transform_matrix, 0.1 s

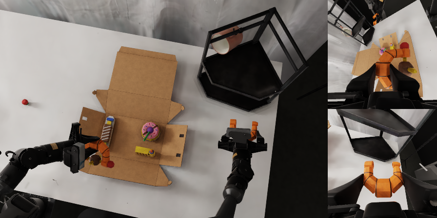R 414 -395 126, 77 -8 -63, 11 -96 25, 95. L 250 94 230, 44 -65 -62, -85 -7 -53, 35. Camera 122 -165 1272, 27 6 -96, 21 -98 0
right matrix: 0.630 0.106 0.769 0.414 0.260 -0.962 -0.081 -0.395 0.731 0.251 -0.634 0.126; gripper: 0.095
left matrix: -0.305 -0.845 0.439 0.250 -0.754 -0.067 -0.654 0.094 0.582 -0.530 -0.617 0.230; gripper: 0.035

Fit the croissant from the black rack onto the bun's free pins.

right matrix: 0.644 0.178 0.744 0.391 0.246 -0.969 0.019 -0.382 0.725 0.171 -0.668 0.105; gripper: 0.055
left matrix: -0.305 -0.846 0.438 0.250 -0.754 -0.067 -0.653 0.094 0.582 -0.530 -0.617 0.230; gripper: 0.000
